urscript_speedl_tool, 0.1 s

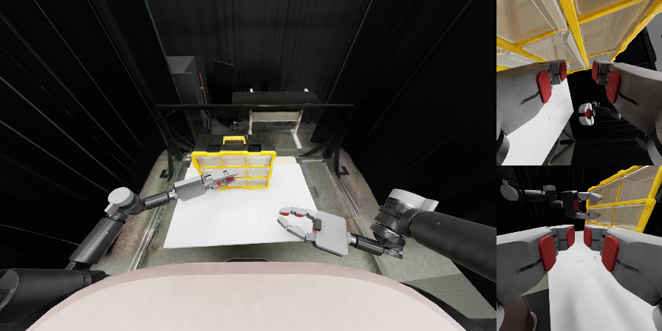R 144 617 245, -93 4 36, 36 0 93, 24. L -68 554 423, 89 9 45, 21 -95 -23, 57. Base. Camera 750, 0 75 66, 100 0 0

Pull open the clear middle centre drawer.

speedl(in_tool([0.000, 0.000, 0.000, 0.00, 0.00, 0.00]), a=5) # right
rq_move(196) # right
speedl(in_tool([0.001, -0.005, 0.007, 0.00, 0.00, 0.00]), a=5) # left
rq_move(118) # left
set_base([0.000, 0.000, 0.00])
